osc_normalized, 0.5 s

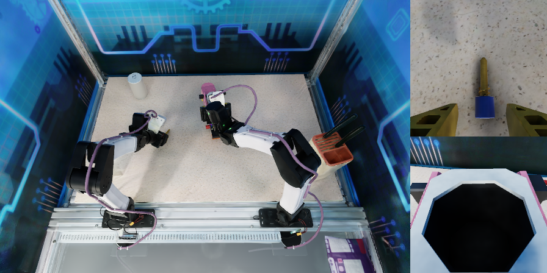R 431 -35 158, 89 14 -43, 16 -99 1, 73. L 363 208 41, 55 -30 -78, -49 -87 0, 40. Camera -164 -8 951, 49 1 -87, 0 -100 -2

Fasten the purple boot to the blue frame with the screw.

[0.000, 0.000, 0.000, 0.000, 0.000, 0.000, -0.29, 0.040, -0.018, -0.064, -0.003, 0.001, -0.003, 0.13]
